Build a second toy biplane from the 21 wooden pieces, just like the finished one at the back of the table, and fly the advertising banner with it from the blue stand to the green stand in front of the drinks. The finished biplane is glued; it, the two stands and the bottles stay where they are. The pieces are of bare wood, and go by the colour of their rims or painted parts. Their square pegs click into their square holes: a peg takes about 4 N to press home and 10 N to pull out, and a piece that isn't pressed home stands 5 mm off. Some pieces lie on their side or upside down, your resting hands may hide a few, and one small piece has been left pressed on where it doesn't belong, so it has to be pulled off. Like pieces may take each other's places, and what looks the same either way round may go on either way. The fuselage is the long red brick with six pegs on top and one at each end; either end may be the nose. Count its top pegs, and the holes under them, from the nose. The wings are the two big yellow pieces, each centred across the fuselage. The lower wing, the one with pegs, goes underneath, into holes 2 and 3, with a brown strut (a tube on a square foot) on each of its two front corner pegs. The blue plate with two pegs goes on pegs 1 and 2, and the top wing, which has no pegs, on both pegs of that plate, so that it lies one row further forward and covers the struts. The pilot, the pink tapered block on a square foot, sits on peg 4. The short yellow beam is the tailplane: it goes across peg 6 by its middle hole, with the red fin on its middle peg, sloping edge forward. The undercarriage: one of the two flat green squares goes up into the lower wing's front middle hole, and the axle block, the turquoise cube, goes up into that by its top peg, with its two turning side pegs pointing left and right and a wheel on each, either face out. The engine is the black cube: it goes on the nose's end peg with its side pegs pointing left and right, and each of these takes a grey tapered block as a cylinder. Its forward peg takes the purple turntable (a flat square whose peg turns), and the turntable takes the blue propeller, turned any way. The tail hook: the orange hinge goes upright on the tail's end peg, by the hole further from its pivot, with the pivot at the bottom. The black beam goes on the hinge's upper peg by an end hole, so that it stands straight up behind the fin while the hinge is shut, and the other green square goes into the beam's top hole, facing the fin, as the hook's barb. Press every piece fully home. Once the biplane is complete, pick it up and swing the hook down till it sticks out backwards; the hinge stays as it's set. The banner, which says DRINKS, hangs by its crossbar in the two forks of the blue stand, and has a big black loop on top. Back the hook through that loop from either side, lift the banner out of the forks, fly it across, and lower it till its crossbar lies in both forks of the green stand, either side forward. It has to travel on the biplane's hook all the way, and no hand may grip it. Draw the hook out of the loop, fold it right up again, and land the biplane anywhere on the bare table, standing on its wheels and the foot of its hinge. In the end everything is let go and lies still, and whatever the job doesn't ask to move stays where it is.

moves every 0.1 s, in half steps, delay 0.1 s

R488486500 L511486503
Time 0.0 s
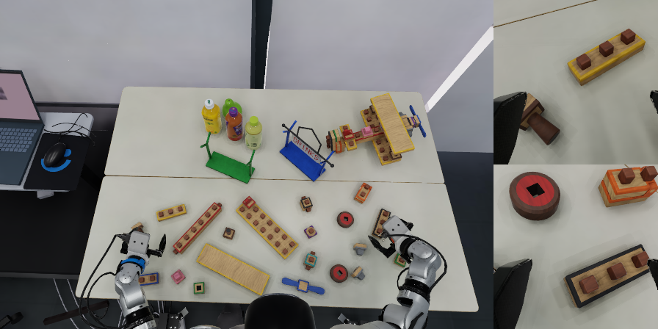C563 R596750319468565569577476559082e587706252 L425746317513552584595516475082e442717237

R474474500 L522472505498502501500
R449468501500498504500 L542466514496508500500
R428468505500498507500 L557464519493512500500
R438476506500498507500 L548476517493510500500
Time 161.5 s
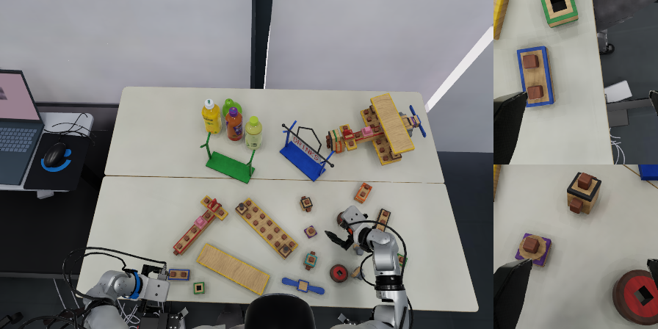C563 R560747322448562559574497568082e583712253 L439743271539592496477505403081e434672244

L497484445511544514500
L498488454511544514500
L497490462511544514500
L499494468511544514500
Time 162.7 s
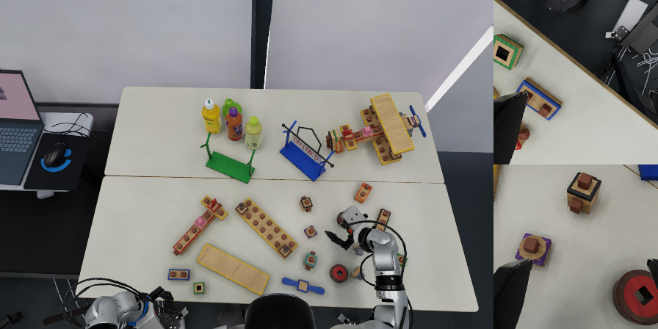C563 R560747322448562559574497568082e583712253 L437737263512599504416512447081e436667227

L505512523511542517500
L507516534512542516500
L509520537512542516500
L510526543512544516500
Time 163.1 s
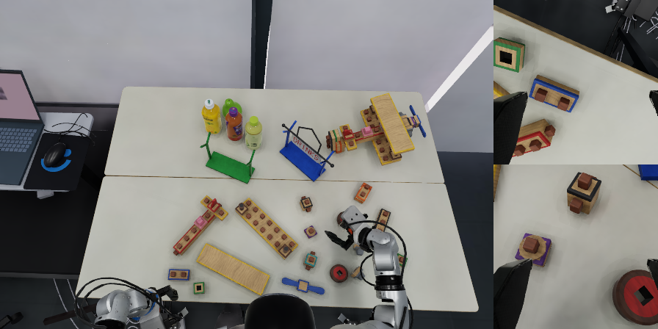C563 R560747322448562559574497568082e583712253 L439738269505599511405508469081e435669229

L510530550511544517500
L512532554509538515500
L510530550508532514500
L508526544509526511500
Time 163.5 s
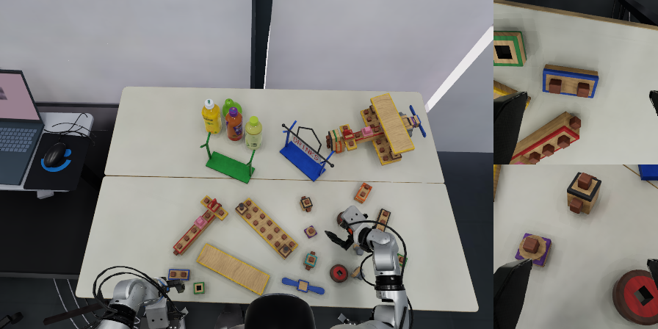C563 R560747322448562559574497568082e583712253 L441742278499599517400501492081e433671235

L506520532507520507500
L504520526505512504500
L504520521502506503500
L505518520
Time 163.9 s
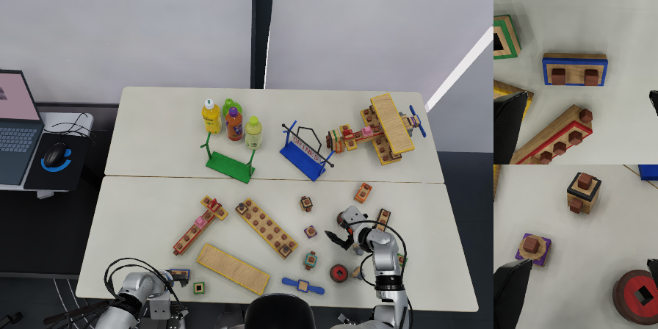C563 R560747322448562559574497568082e583712253 L442746284497598521400497501081e433672241

L504516514
L503516512
L505516511
L505516511498504501500
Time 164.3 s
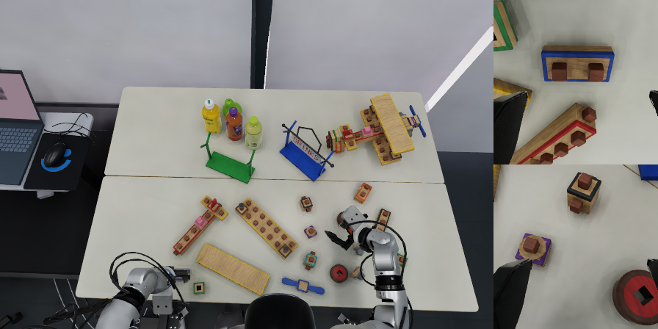C563 R560747322448562559574497568082e583712253 L442748286497598522400496502081e433673244

L504514510
L503510505
L504506502
L504504500
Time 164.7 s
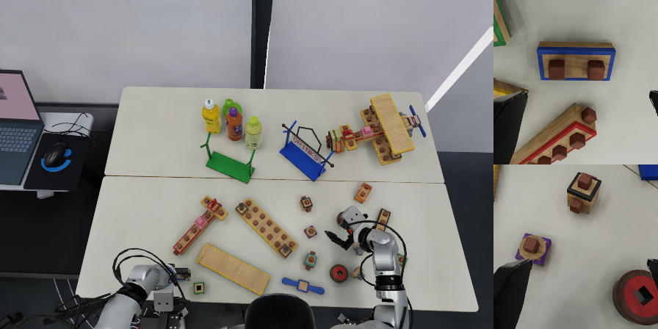C563 R560747322448562559574497568082e583712253 L442749288496598522400495502081e434673246

L504504500
L504504500
L504504500
L504504500
hold
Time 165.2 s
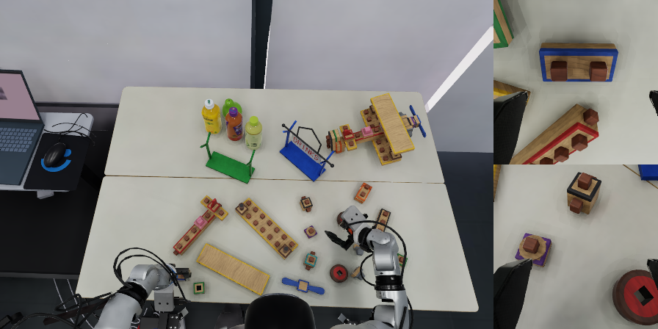C563 R560747322448562559574497568082e583712253 L443749288496598521400496502081e434674247

hold
hold
hold
L504510500502502499500
L510518501501504497500
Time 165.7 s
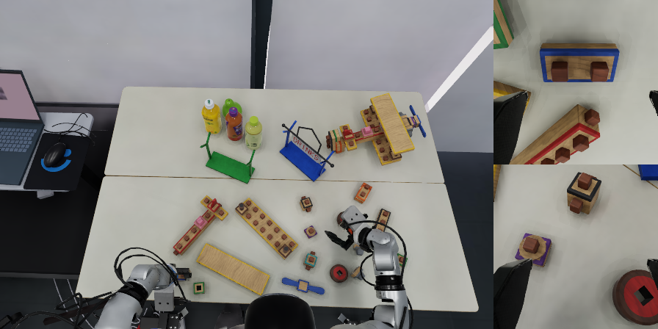C563 R560747322448562559574497568082e583712253 L443750288496598521400496503081e434674247

L508530505
L504534507
L497532507
L496518505
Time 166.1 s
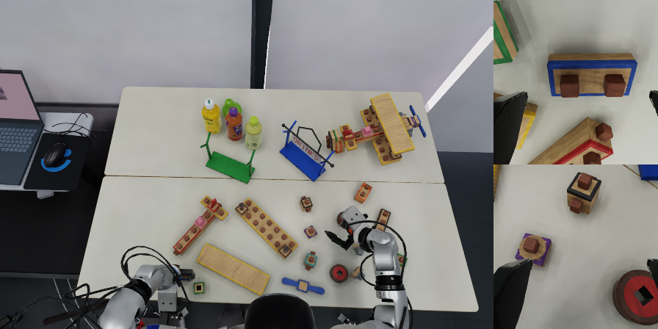C563 R560747322448562559574497568082e583712253 L445755288499598521400497506081e434675250

L496516505
L498516504
L498518504
L495516503
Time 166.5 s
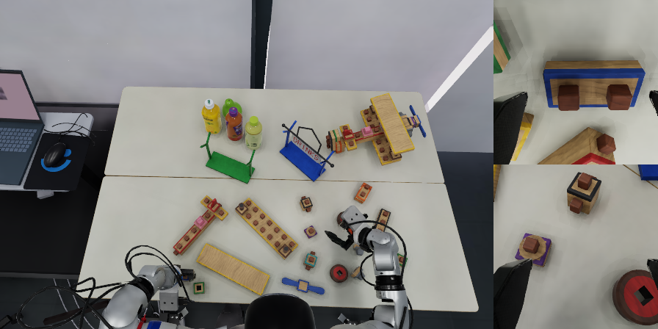C563 R560747322448562559574497568082e583712253 L445758289498598521400497505081e435676253

L495516503
L495516503
L497510502
L497504502501498502467
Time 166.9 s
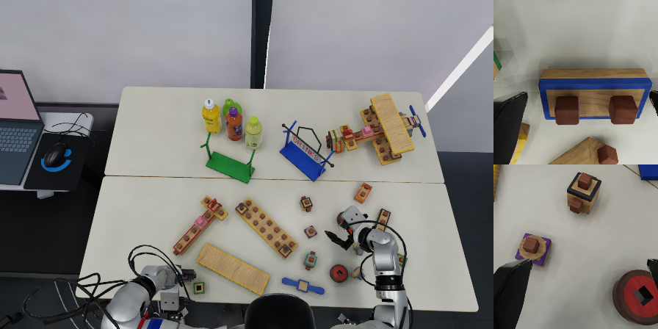C563 R560747322448562559574497568082e583712253 L445761289498598521400497505081e435677254

L497500499500498500467
L497500499500498500480
L497500499498498501486
L497500499498498501486
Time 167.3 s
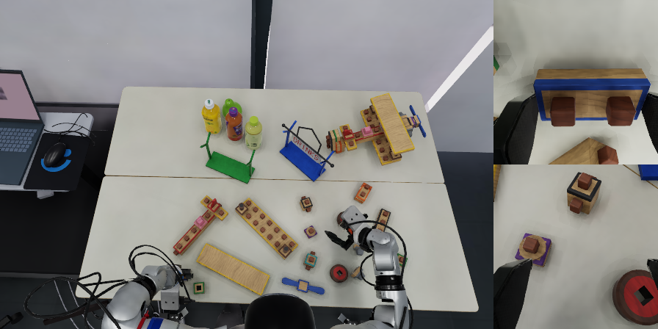C563 R560747322448562559574497568082e583712253 L445761289498598522400497505063e435678255

L497500499498500501486
hold
hold
hold
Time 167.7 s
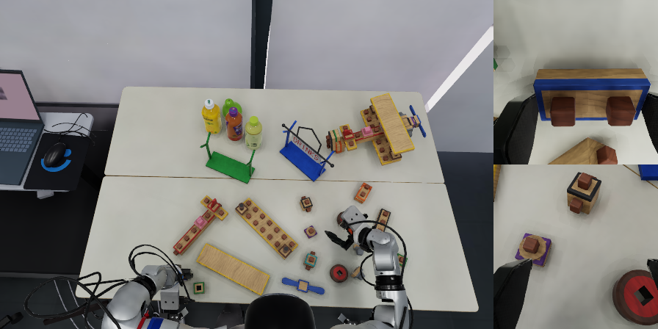C563 R560747322448562559574497568082e583712253 L444761289498598521400497505063e435677254

hold
L492486498
L485470495
L467456488503490501490
L456452482502482499490
L460458480502470499490
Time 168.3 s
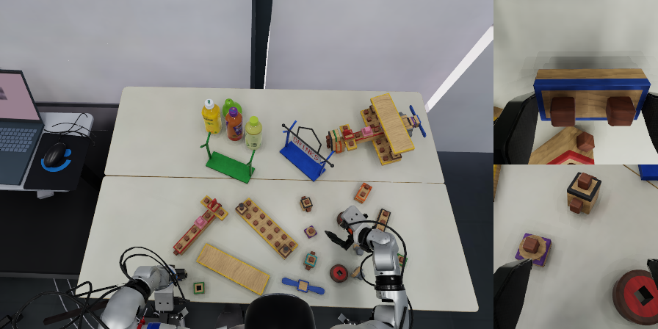C563 R560747322448562559574497568082e583712253 L439756288496598521400496500063e434675250

L471466483501466497490
L491478489501460497490
L504488495502460499490
L525504503503462498490
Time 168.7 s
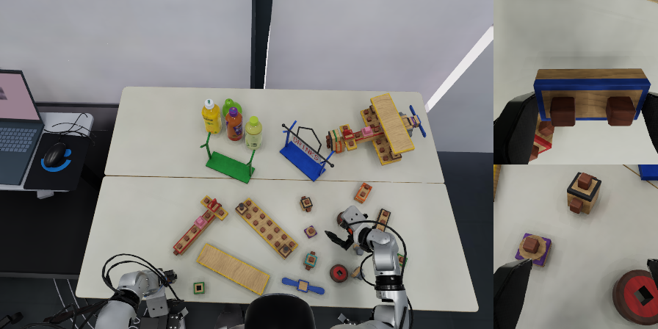C563 R560747322448562559574497568082e583712253 L434751284492598520402496479063e433673244

L534512505503466498490
L534518502502470499490
L523512502500480500490
L514514500500488500490
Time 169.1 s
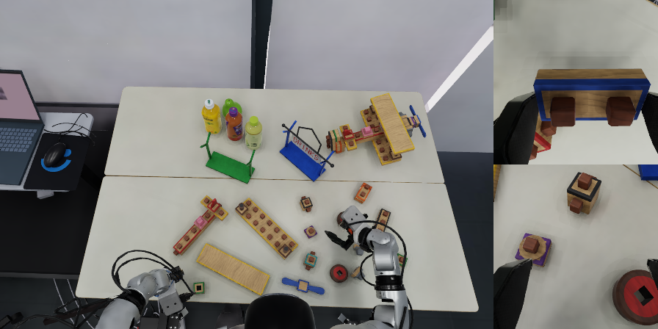C563 R560747322448562559574497568082e583712253 L438753285489597520407497463063e433674245

L510516501500494500490
L510516501
L510514501500496500490
L510514501
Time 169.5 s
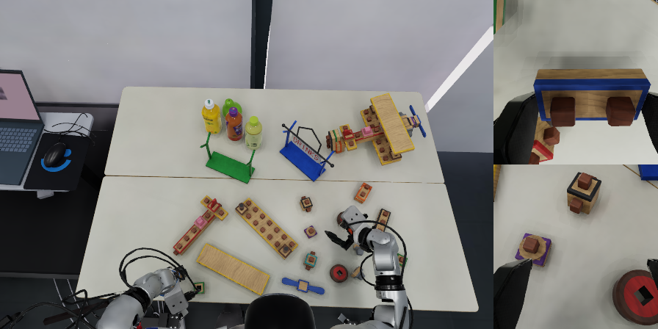C563 R560747322448562559574497568082e583712253 L440755285487597519409496458063e434675248

L513516502500494500490
L510514501
L506508499
L502504499
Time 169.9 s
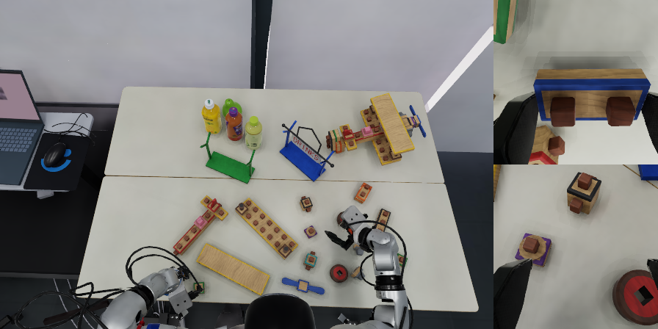C563 R560747322448562559574497568082e583712253 L441758286487597519410496456063e434676250

hold
hold
hold
hold
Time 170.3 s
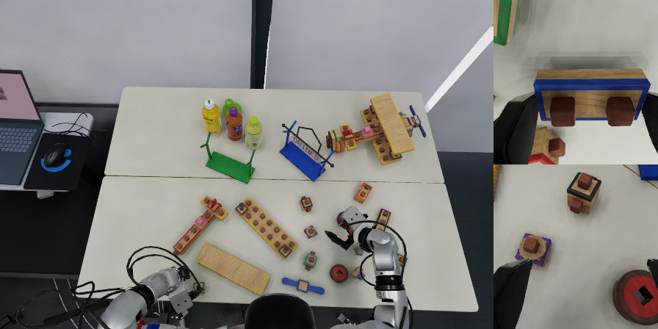C563 R560747322448562559574497568082e583712253 L441758286487597519411496455063e434676251

hold
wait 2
L504504500
L506510499501500497490
L507514500
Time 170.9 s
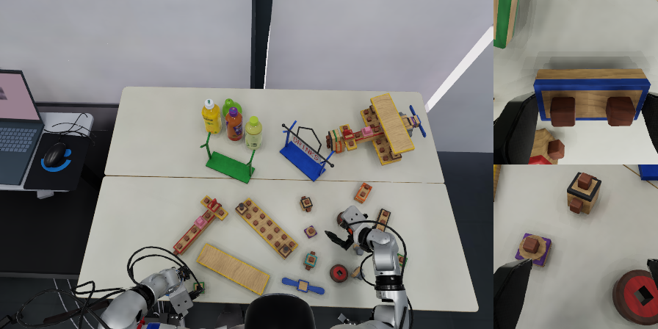C563 R560747322448562559574497568082e583712253 L442759285486597519411496455063e434676251

L504512500500500496490
L503510501
L500510500
L502508499
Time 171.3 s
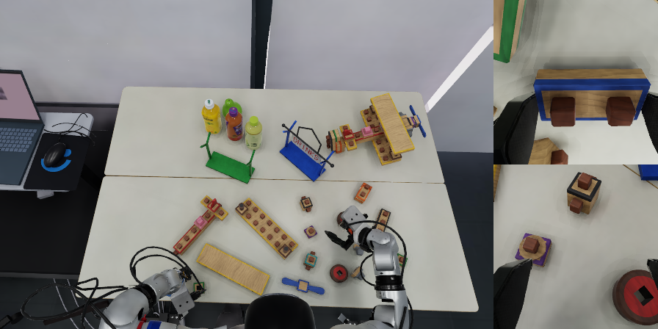C563 R560747322448562559574497568082e583712253 L443761285488598518411497455063e435677252

hold
hold
hold
L498502501500500500519
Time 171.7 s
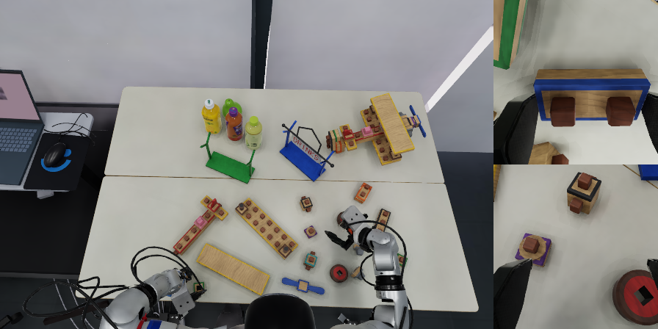C563 R560747322448562559574497568082e583712253 L443761285488598518411497455063e435677253

L498502501500500500519
L500500500500500500514
hold
hold
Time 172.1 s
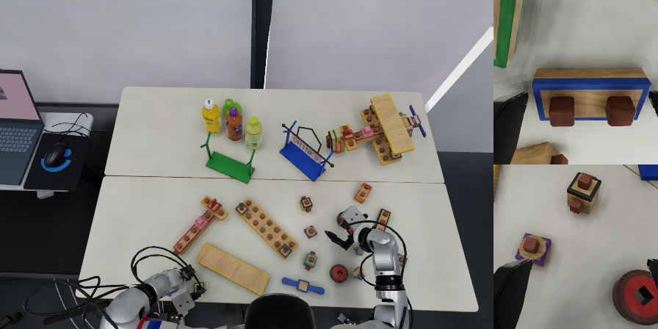C563 R560747322448562559574497568082e583712253 L443762285488598518411497455080e435677253

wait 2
L499490498
L499480498
L502464496
L506452494
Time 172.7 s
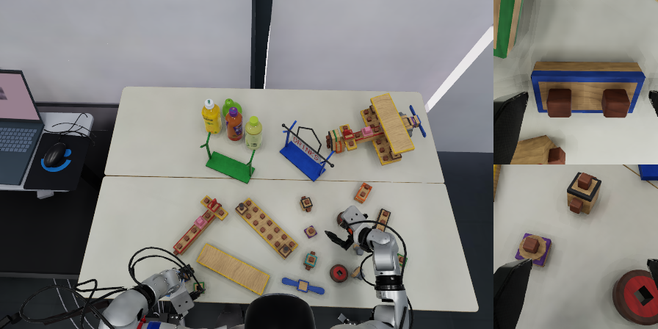C563 R560747322448562559574497568082e583712253 L442760285488598519411498454080e434677252

L508438490498494497500
L512430488496486493500
L513432487493476485473
L513440487493470481473
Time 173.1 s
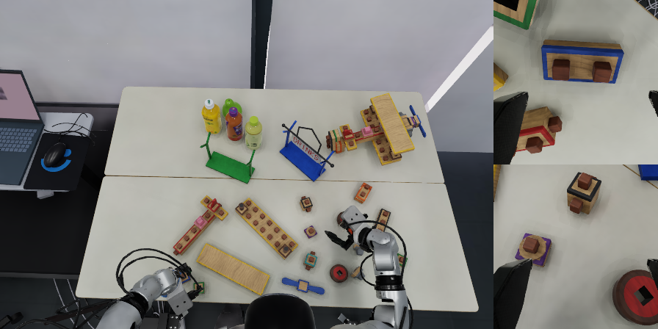C563 R560747322448562559574497568082e583712253 L442749283489598517415500448075e433673243

L511450491492466479484
L507456493494464478500
L505462497495462480500
L502468496495462480500
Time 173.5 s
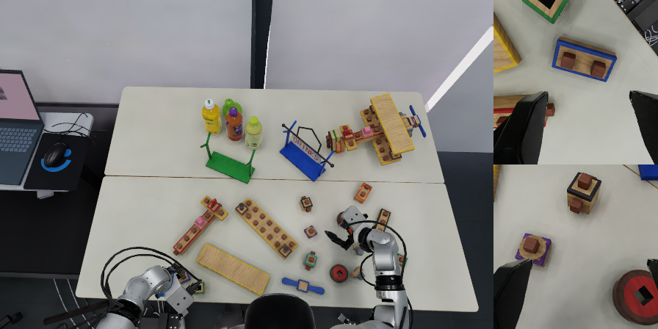C563 R560747322448562559574497568082e583712253 L444741280498599511428507431054e433672237

L503474501495462480500
L498478501495460480500
L497482502495460480500
L497486502495460480500
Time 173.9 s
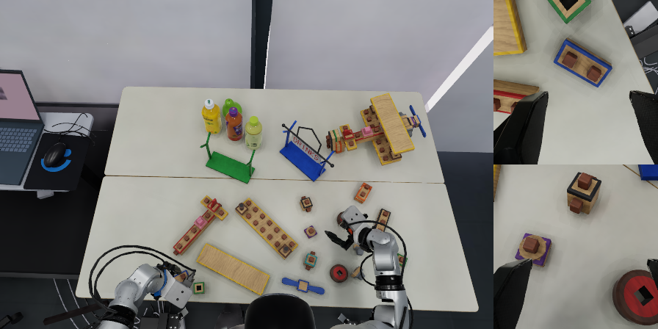C563 R560747322448562559574497568082e583712253 L444738279508599508447511416054e433671234

L495492503495460480500
L494498501493460481500
L493502500493460481500
L493506500493460481500
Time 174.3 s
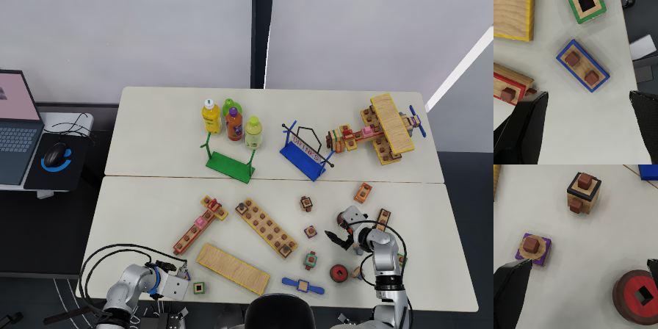C563 R560747322448562559574497568082e583712253 L443737279517598508469513406054e433671233

L492510503492460479500
L491512505494458478500
L493516507495458480500
L493518507495460480500
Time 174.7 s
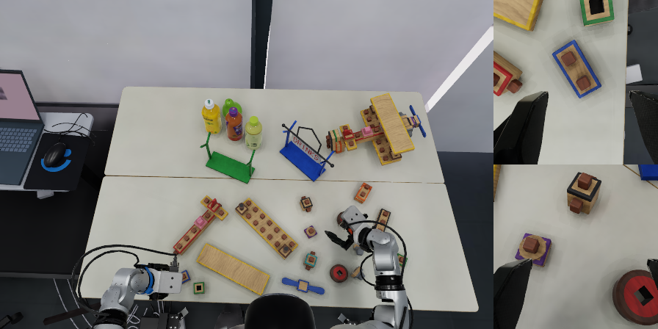C563 R560747322448562559574497568082e583712253 L442739278527596508494510401054e433672234

L494524509495460480500
L494526509495460480500
L494530509495460480500
L494528509494464483500
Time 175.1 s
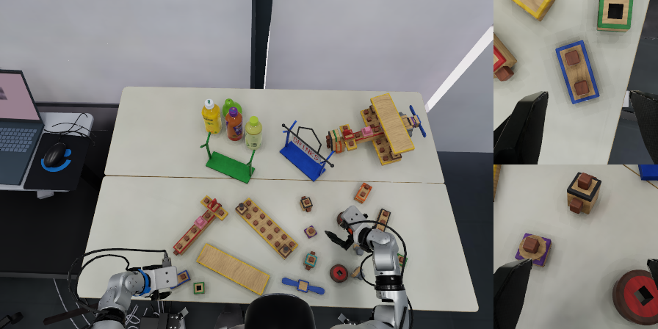C563 R560747322448562559574497568082e583712253 L442743278534593511516506401054e433672236

L495522508496472486500
L495518508498480489500
L497516507499484491500
L499516506500486493500
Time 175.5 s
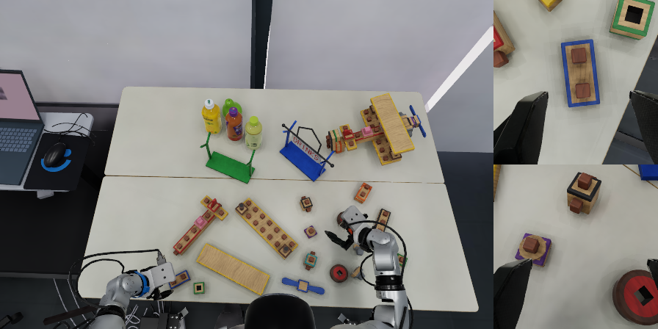C563 R560747322448562559574497568082e583712253 L442748279540590515534500406054e433673240

L498516504499486494500
L499516506499486494500
L499512506500488496500
L498506504501492497500
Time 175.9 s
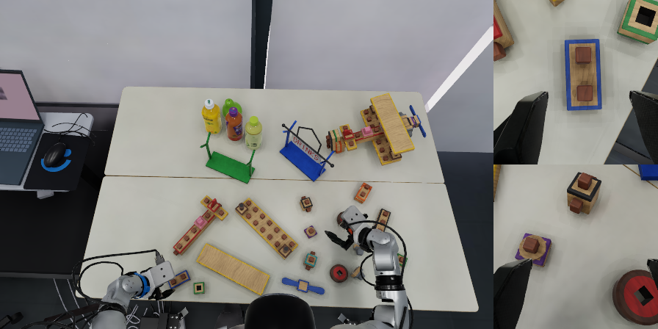C563 R560747322448562559574497568082e583712253 L442751279542589517542498409054e433674242

hold
hold
hold
hold
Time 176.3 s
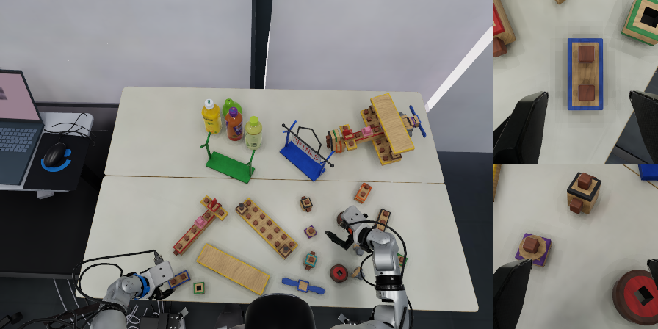C563 R560747322448562559574497568082e583712253 L442751279543589519544498410054e433674243

L505514504
L511530507
L509524504
L505522504
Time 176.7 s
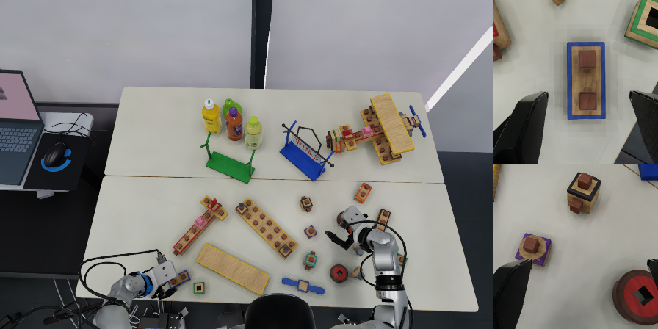C563 R560747322448562559574497568082e583712253 L443754280543589518543497410054e433675246

L503522505
L507526503
L502514503
L501512502
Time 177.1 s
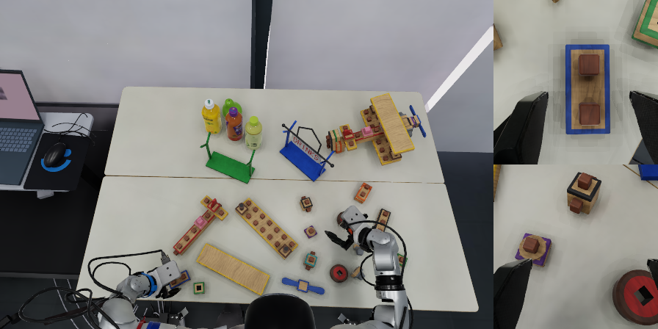C563 R560747322448562559574497568082e583712253 L444758281543589518543497410054e434677250

L501512502500500500500
L504516502
L502514503
L502514503
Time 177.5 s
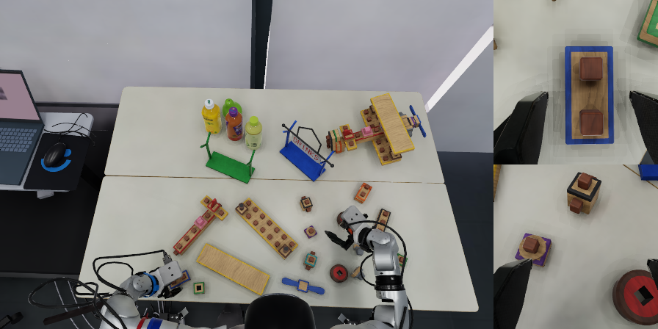C563 R560747322448562559574497568082e583712253 L445760281543588518543497410054e434679252

L500510500
L498506501500500500463
L497502499500500500463
L497500499500500500476
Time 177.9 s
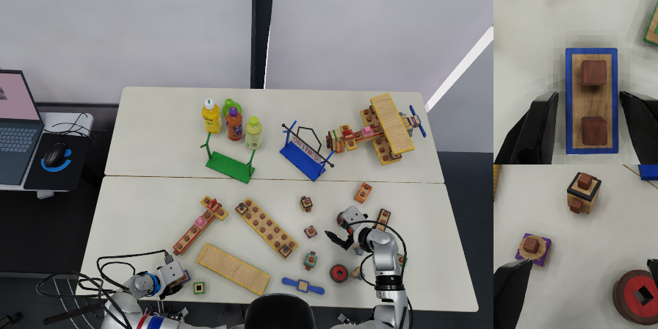C563 R560747322448562559574497568082e583712253 L446762282543588518543498410036e435680254

L498500497500500500486
L498500497500500500486
L498500497500500500486
hold
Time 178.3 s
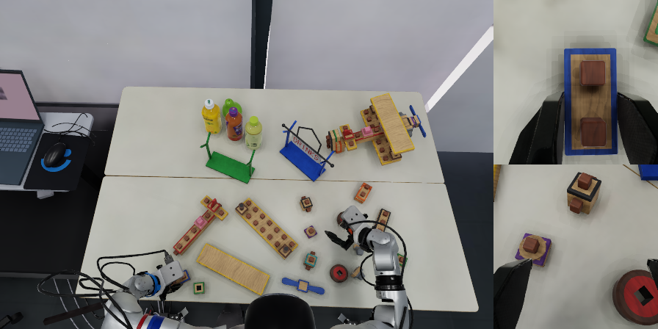C563 R560747322448562559574497568082e583712253 L446762282543588519543498410031e435680254

hold
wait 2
L497482499
L494464499
L497438499
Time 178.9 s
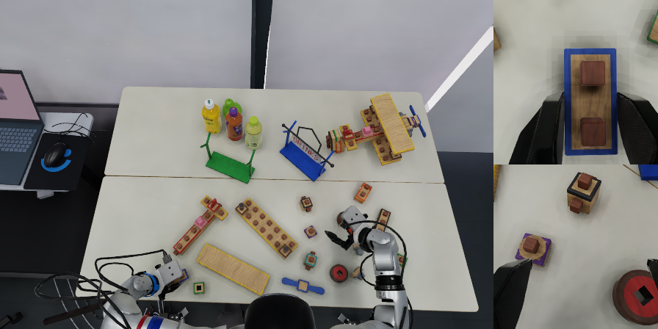C563 R560747322448562559574497568082e583712253 L444760282542588521545500411031e435679252

L503428498494502499490
L506414522494492499490
L511410540494482499490
L516432568497476499490
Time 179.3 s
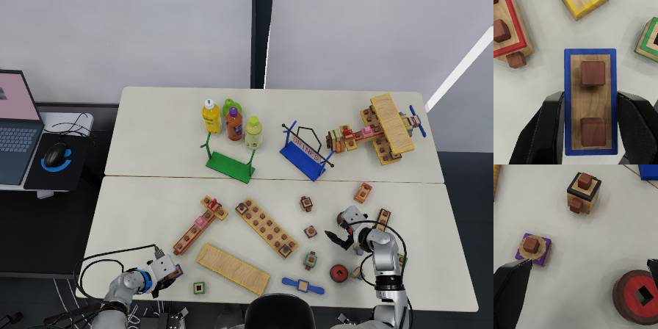C563 R560747322448562559574497568082e583712253 L443747285541588523550499413031e433674242

L519456580497470499490
L517478574499474498490
L518494571503474498490
L509508565504476500490
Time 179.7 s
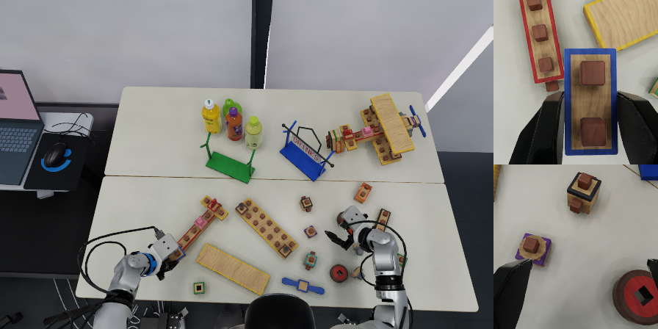C563 R560747322448562559574497568082e583712253 L446741295538589526563496422031e433674244

L512512561504480500490
L509512549502482499490
L508504535502488499490
L507506526503492498490
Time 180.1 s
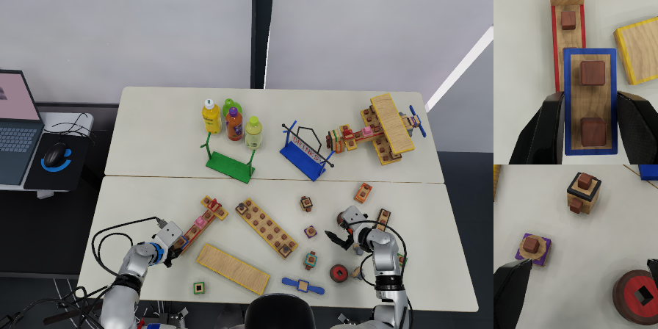C563 R560747322448562559574497568082e583712253 L447744303534589531572497430031e435675251

L505510520
L510512520
L511508521
L510506520
